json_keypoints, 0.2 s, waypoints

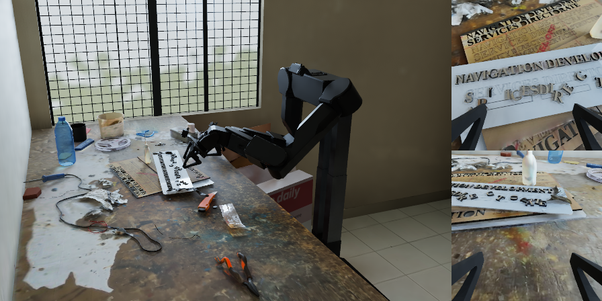R 441 -244 43, 93 -1 -37, -1 -100 1, 99. L 584 -41 82, 69 -22 -69, -29 -96 1, 99. Camera 1046 1679 777, -33 -88 -34, -94 35 0
{"right": {"points": [330.1, -243.1, 87.7, 441.8, -184.5, 42.4, 441.1, -303.8, 43.5]}, "left": {"points": [501.2, -14.6, 164.9, 566.3, -97.6, 82.2, 601.3, 16.5, 81.3]}}

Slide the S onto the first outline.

{"left": {"points": [502.8, -12.6, 160.6, 567.8, -94.7, 76.9, 602.2, 19.6, 76.7]}}
